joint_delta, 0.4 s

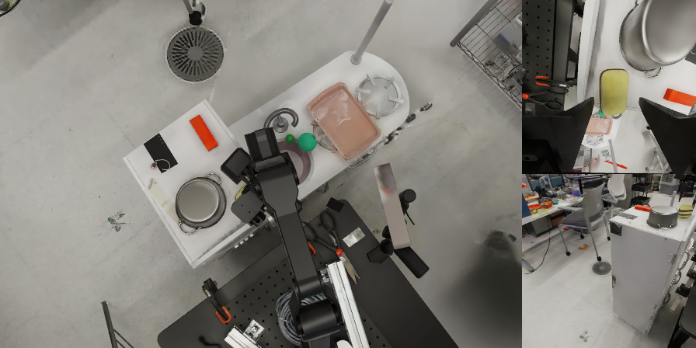R joints -17 114 108 -79 -11 -122, 393 -86 63, 15 16 -98, 95 25 19, 67. Camera 280 -25 1146, 12 -8 -99, -56 -83 0

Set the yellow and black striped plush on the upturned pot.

R508495443554512507501
